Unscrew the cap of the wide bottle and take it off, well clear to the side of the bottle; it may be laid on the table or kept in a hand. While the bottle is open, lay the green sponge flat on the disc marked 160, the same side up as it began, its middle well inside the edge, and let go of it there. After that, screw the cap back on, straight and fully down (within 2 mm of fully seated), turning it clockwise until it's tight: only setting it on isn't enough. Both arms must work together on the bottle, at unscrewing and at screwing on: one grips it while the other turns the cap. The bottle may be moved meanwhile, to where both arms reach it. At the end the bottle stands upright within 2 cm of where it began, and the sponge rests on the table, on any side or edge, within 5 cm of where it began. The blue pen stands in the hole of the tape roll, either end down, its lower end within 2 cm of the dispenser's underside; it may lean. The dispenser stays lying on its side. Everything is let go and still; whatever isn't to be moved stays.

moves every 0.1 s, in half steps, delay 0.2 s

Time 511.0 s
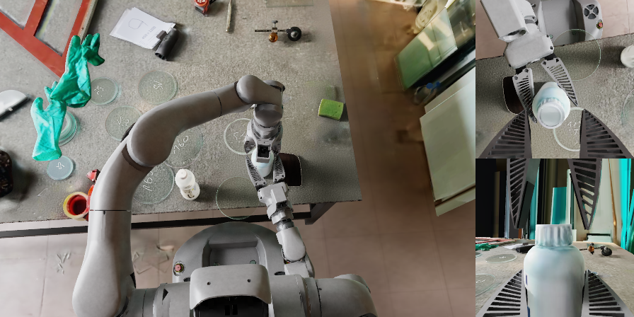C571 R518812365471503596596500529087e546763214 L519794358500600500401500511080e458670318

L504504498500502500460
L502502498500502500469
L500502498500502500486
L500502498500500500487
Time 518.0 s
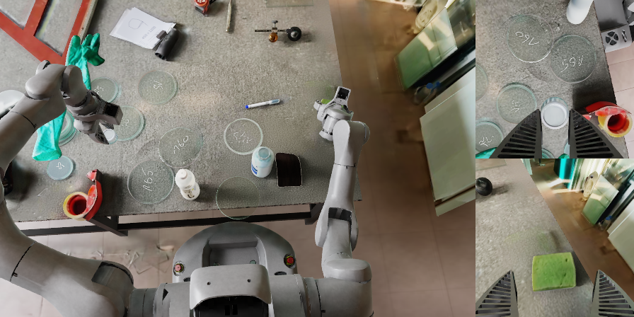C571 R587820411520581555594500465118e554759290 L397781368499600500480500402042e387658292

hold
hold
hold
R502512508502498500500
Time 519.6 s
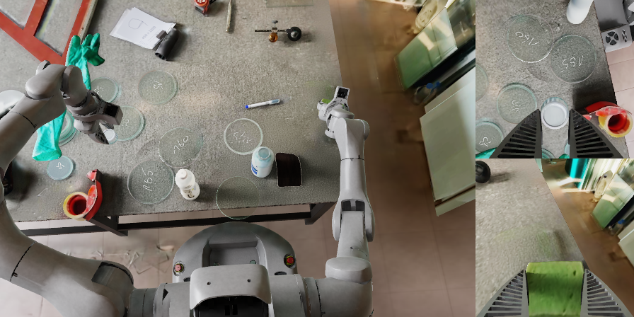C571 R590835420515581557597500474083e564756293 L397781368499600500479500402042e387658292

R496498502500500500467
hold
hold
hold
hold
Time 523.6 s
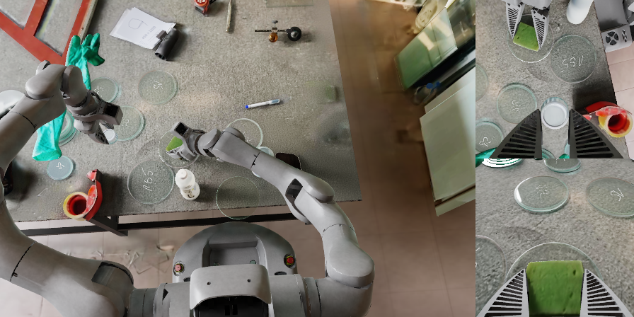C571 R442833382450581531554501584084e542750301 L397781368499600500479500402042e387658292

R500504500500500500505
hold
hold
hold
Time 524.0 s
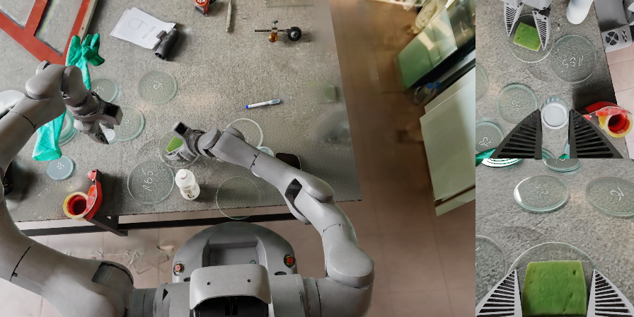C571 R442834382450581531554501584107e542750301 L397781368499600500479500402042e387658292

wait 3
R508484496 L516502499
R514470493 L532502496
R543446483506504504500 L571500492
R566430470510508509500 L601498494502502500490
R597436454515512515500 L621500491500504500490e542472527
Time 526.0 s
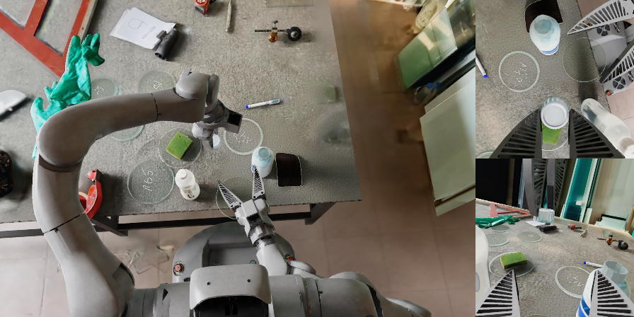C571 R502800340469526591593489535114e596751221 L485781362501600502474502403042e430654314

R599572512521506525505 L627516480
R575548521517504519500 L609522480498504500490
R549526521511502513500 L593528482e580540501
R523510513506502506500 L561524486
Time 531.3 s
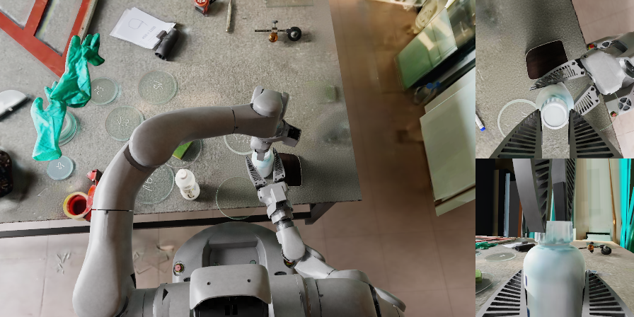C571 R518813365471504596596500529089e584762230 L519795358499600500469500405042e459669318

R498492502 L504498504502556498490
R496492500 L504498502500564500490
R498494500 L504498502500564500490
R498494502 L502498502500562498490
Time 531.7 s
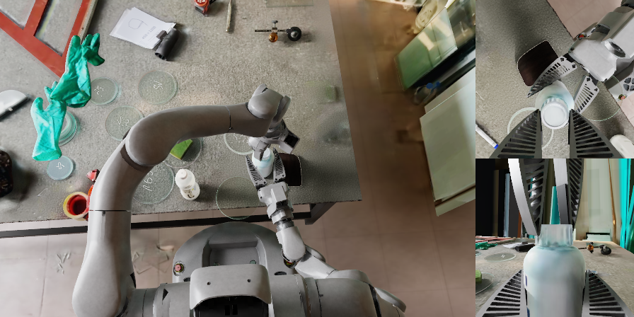C571 R518812365471504596596500529089e584762230 L519795358499600500442500419042e458668318

R498494502 L502498502500562498490
R498496502 L502500502500564500490
L502500500500564500490
L500502500500562500490
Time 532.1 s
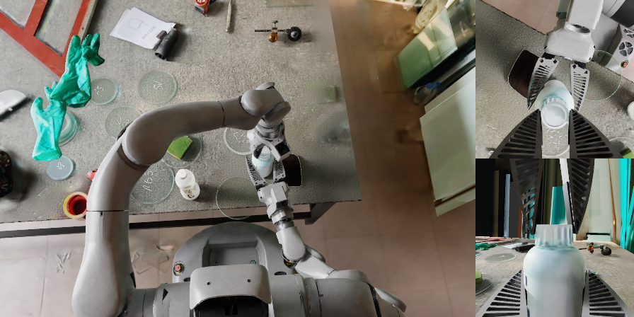C571 R518812365471504596596500529089e584762230 L520795359500600501411500454042e457668318

L500502500498562500490e522504495
L500504500498558500490e526508494
L500500502500554500490
L500502502500538500490
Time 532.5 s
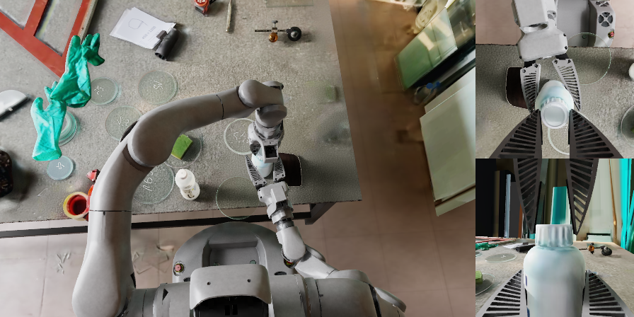C571 R518812365471503596596500529089e584762230 L520794359500600500400500502042e460669317

L498504502500524500490
L498504500500512500490
hold
hold
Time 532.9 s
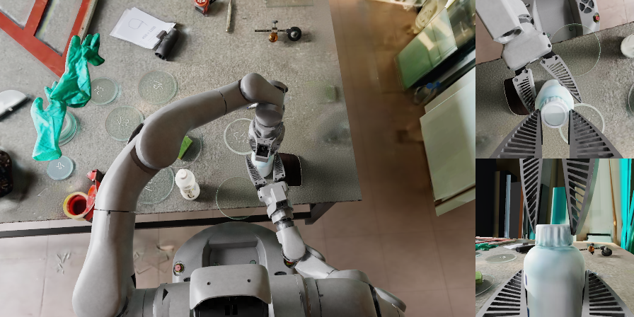C571 R518812365471503596596500529088e584762230 L520794360501600501402501521042e462671317

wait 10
L498502498500508500490
L498502498500514500490
L498502498498516502490
L498502496498516502490
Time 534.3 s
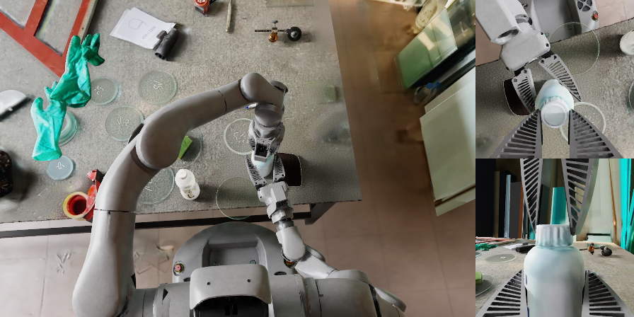C571 R518812365471503596596500529088e584762230 L520794360501600501403501524042e462671317

L498504494500510500490
L498504492
L500502494
L500502494
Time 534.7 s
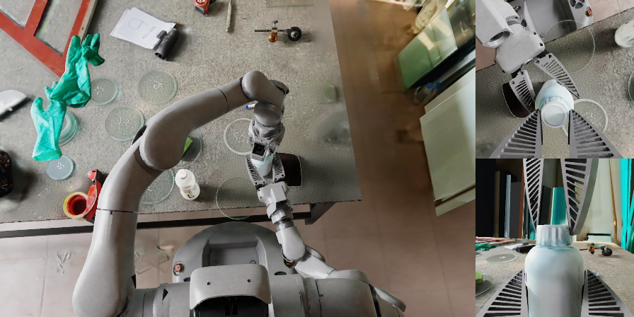C571 R518812365471503596596500529086e584762230 L520795360501600501405500531042e464672317

L500502494
L500502494
L500502494
L500502494
L500502494
L500502494
L500502494
L500502494
L500502494
L500502494498502502533
L500502494498502502533
L500488496498500500522
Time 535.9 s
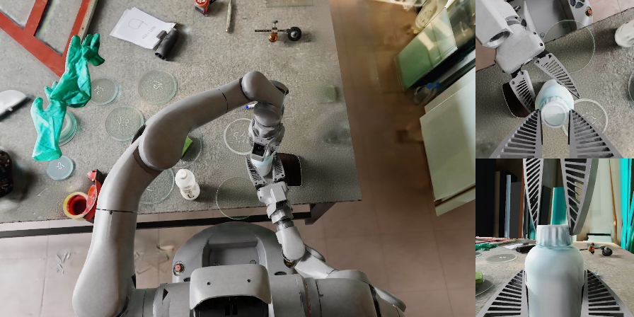C571 R518812365471503596596500529085e584762230 L520795360501600501405500532047e463672317

R498504496 L498472502500498500505
R498504496 L490446505500496500500
R498504496 L482428507502492500500
R502490498 L447436513502480500500
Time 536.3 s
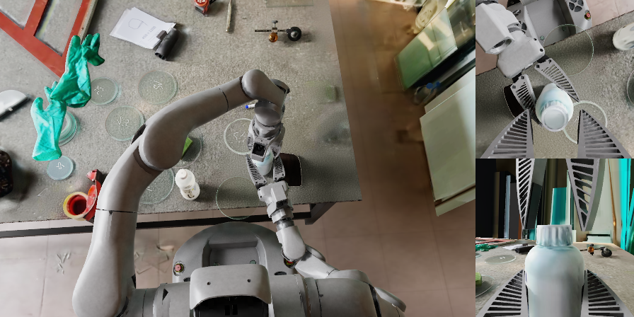C571 R518811366471503596596500529085e584762230 L519791359500600499405500532073e462670316

R506476500 L419452515502468500500
R534468508498506500490 L387472519502456500500
R557462515498510500490 L373484518502448500500
R587478523498518498490 L369490518502446498500e401450480
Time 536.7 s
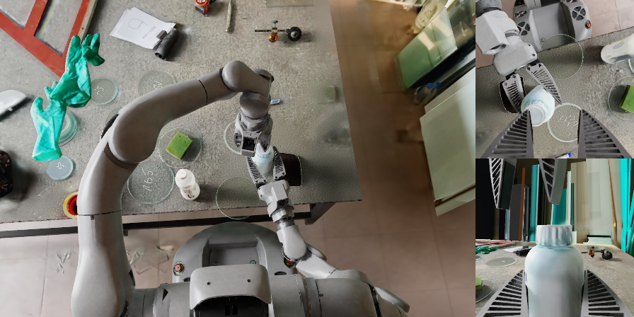C571 R520806367472502596596501528085e587760229 L504782359500600499401500511073e447658316

R610496531498524498490 L371490518502448498500e407458474
R624506535498528500490 L373486520502448500500
R628506538498528500490e490504491 L373488518502446500500
R628504538498530500490e484508493 L371490518502448498500
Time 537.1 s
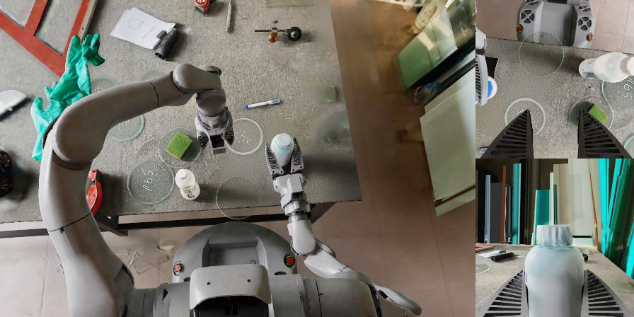C571 R538802372485503599599501515085e591758229 L480782361500600499402499478073e430651312

R622516531496530500490 L371490518502448498500
R626514534498530500490 L373492518502446498492
R628506540498530498490 L373492518502448500492
R618506539500526500490 L371494516502448500490
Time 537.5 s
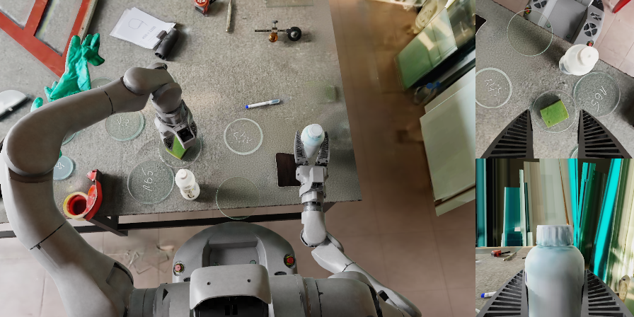C571 R568803381510503599600501490085e588759230 L449781364500600500420500440070e411648305

R608514537500524500490e471520522 L371494516502448498494e434512462
R581532527500516500490e461524522 L369494516502446498491
R549552517498508500490 L365496516500446500494
R527548510 L375494517500450500492
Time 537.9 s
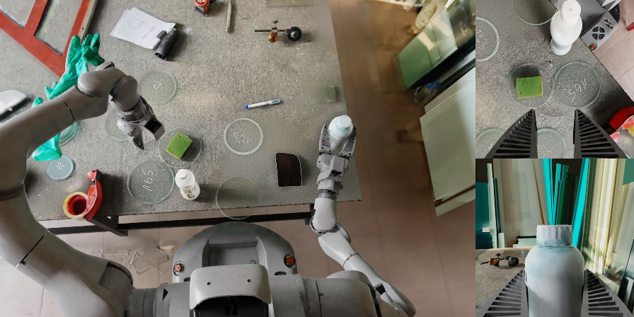C571 R588804388524503597597500476085e585762234 L426782365500600500443500418057e400649299

R514538507 L385494517502454500495
R504526502 L415496513502466500500
R502512502 L443496509500478500500
R498506502500500502535 L472496504500490500500
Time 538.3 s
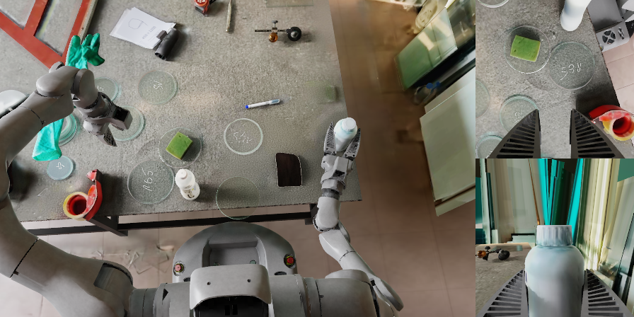C571 R594813389527503596596499473085e580765238 L402782367500600500473500404047e392652294

R498506500500500502535 L488498501
R498506500500500500528 L496498502e512490505
R498508498498500500506 L498496502e512490505
R496506500 L499490510
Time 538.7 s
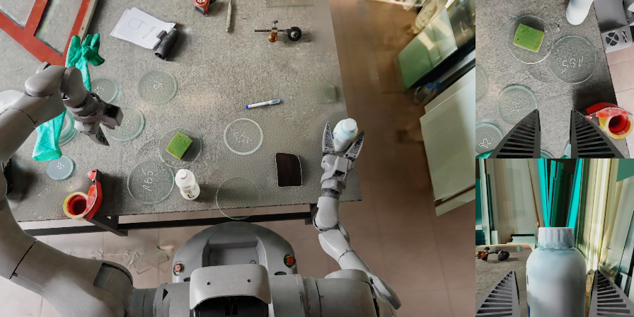C571 R594813390527503596596500473118e579766239 L397782367500600499480499402047e391653294

R498508498 L498496506
R500510496 L496500500
R500508498
R500506498
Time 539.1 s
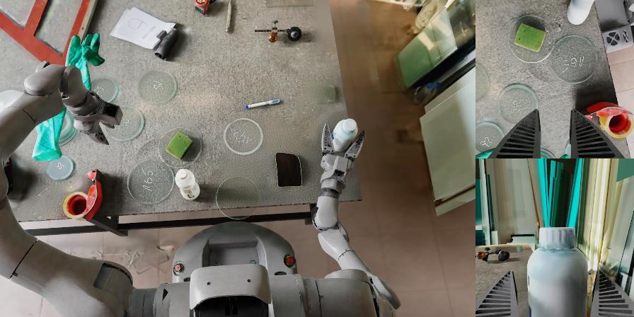C571 R594813390527503596596500473118e578766239 L397781368500600501479501402047e392652294

hold
hold
hold
hold
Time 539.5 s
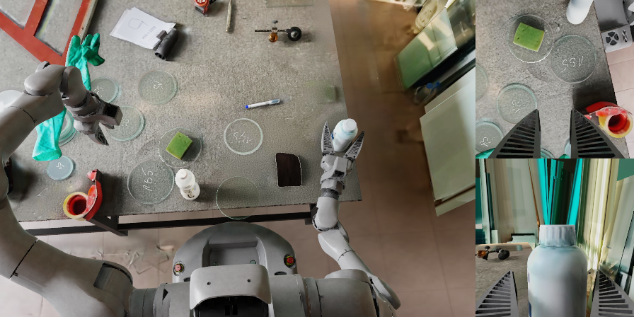C571 R594814389527503596596500473118e578766239 L397781368500600500479500402047e392652294

hold
hold
R497498484
R492496469
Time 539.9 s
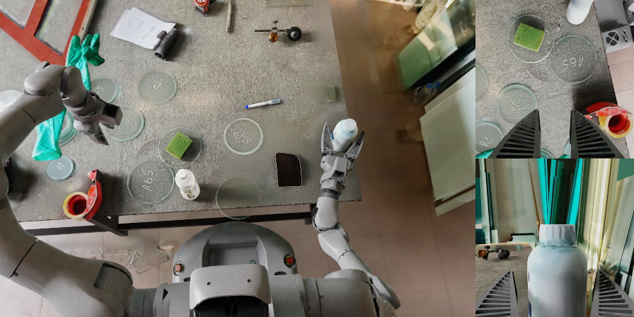C571 R594814389527503596596500473118e579765238 L397781368500600500479500402047e392652294

R471490444498498500500
R455486423496494502500
R426492425486488501500
R404494438478482501500
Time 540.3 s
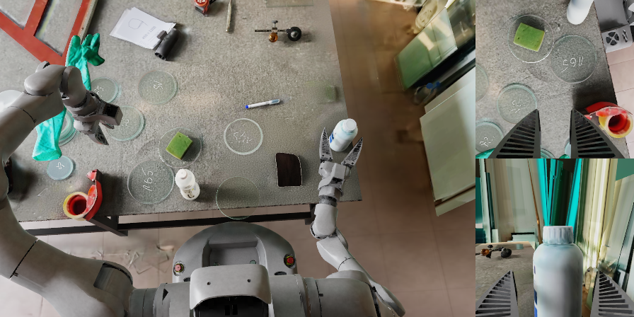C571 R590813381527505596596501473118e581763232 L397781368500600500479500402047e392652294

R380494459474476502500e539460448
R373500472470474502500e534466468
R367502484470470502500
R366498494474466500500
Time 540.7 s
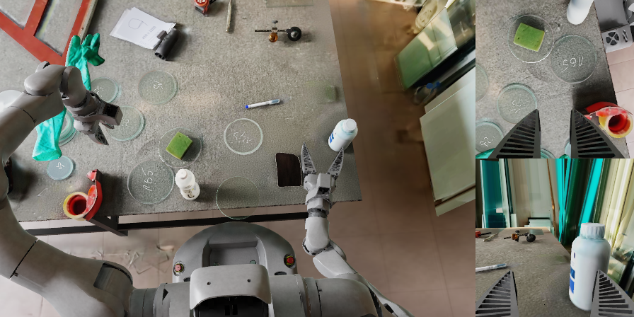C571 R569813371514521597599499486118e590756221 L397781368500600500479500402047e392652294

R367496506478464499500
R365494514478462499500e507510545
R367490518480462497500e497522558
R367490518482464497500
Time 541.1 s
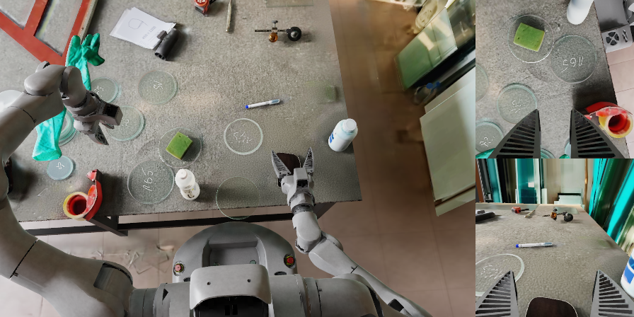C571 R542815369491541591599499511118e595753225 L397781368500600500479500402047e392652294

R365490520482464495500
R366486526484462493500
R366484530486462493500
R368484532486464493500e433534618
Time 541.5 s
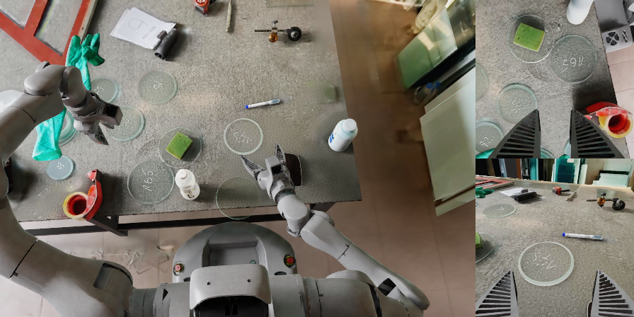C571 R514818369469556577593499537118e592758240 L397781368500600500479500402047e392652294

R366484532487464491500e418526623
R362488528487464491500
R362486530488464491500
R364484532490464491500
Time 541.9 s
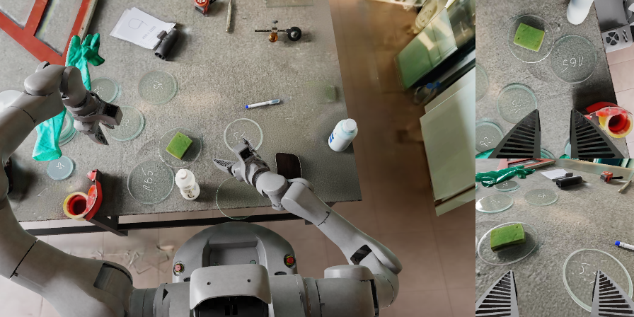C571 R487820371455568558579500561118e580763263 L397781368500600500479500402047e392652294

R374482533491468489500
R386480537495472488500
R414478531498480492500
R442478527500486496500
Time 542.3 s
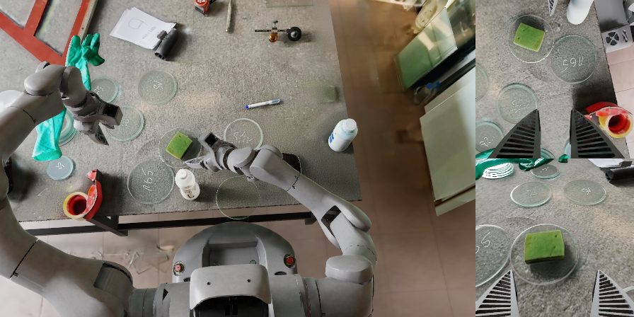C571 R461823372449577538561502579118e564760287 L397781368500600500479500402047e392652294

R473486516500492498500
R489484515
R495490510
R496492506
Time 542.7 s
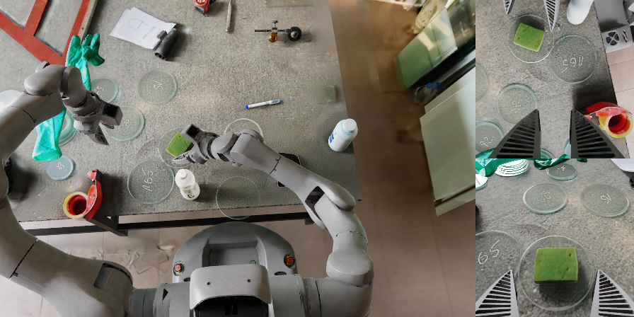C571 R451821375449580532554501584118e555754297 L397781368500600500479500402047e392652294

R496494506
R496494506
R498496504
R498496504
R498496502
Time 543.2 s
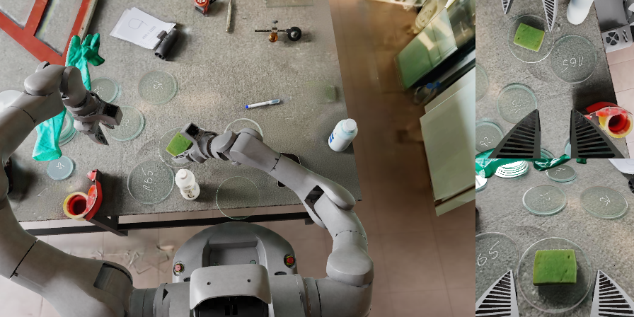C571 R451820375449580532554501584118e554754298 L397781368500600500479500402047e392652294

hold
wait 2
R492510506498502496500
R483522511494502492500
R471544518489500483500
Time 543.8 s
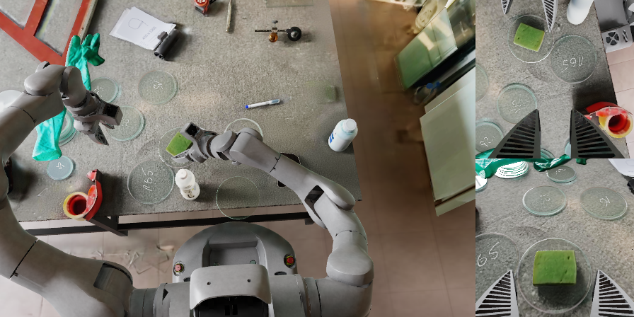C571 R450821376449580532555501584118e551752299 L397781368500600500479500402047e392652294

R460556526487500479500
R460540526491500483500
R463526522494500492500
R477516515
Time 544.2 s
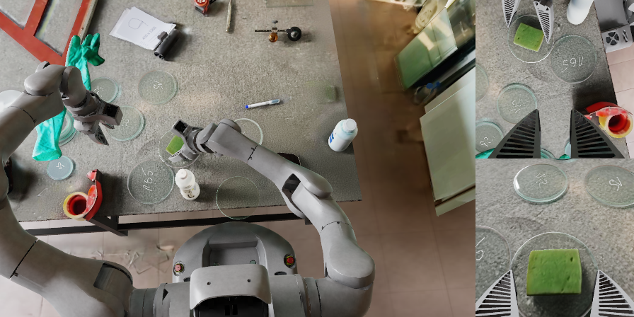C571 R445832380460588525555501584118e537746304 L397781368500600500479500402047e392652294

R487508509
R496504504500500500460
R500500500500500500460
R500500500500500500460
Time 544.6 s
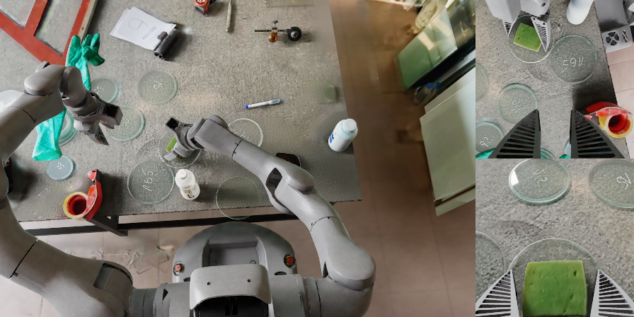C571 R442834382461589525555501584109e529741305 L397781368500600500479500402047e392652294

R504502500500500498466
R504502500500500498466
R502502500500500500466
R504502500
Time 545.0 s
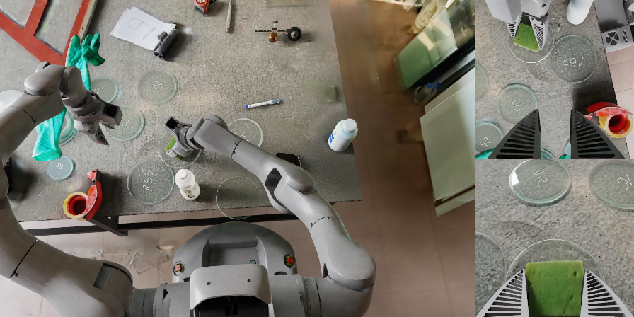C571 R441834382461589525555501584084e528741305 L397781368500600500479500402047e392652294

R504502500
hold
hold
R506490500
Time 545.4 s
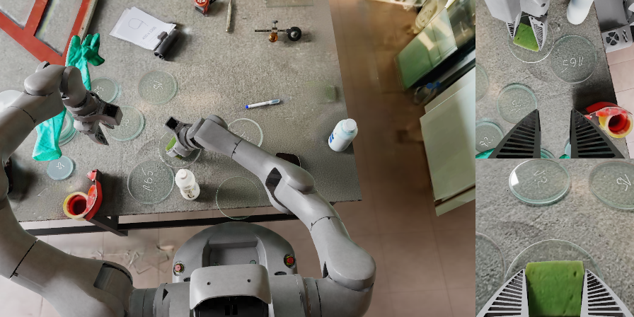C571 R441834382461589525555501584084e529741305 L397781368500600500479500402047e392652294

R510476501
R531462510500508500490
R551456515500514502490
R587474521500524502490
R613490527502534502490
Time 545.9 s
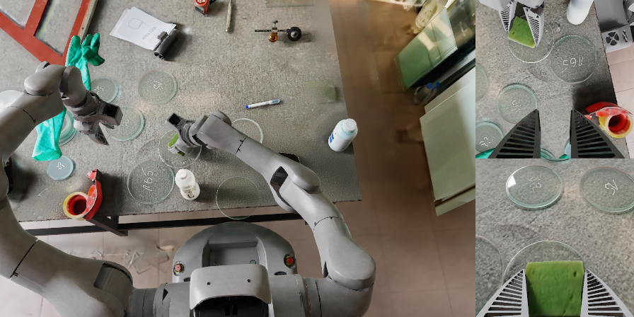C571 R446828384462588527558500582084e533742306 L397781368500600500479500402047e392652294

R627508526502538502490
R629516522502540504490e563550456
R631518524504540504490e559544455
R634512538506542502490
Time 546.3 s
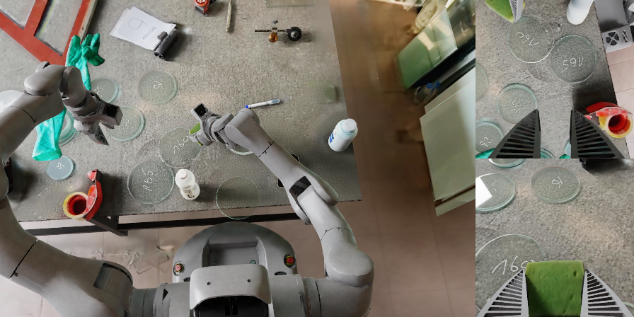C571 R471824392469586540578499562084e543751299 L397781368500600500479500402047e392652294

R626514530504542502490
R623512527506542502490
R622510529504542502490e526518471
R622510529502542502490e519510483
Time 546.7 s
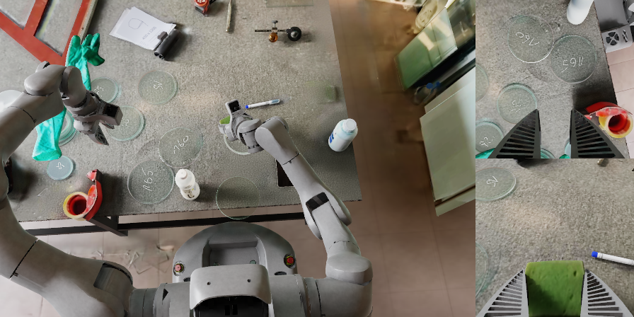C571 R500825402483583553594497535084e551758292 L397781368500600500479500402047e392652294

R632504534498544502490
R629506528494542502490
R619504527494542504490
R618500531494544506490
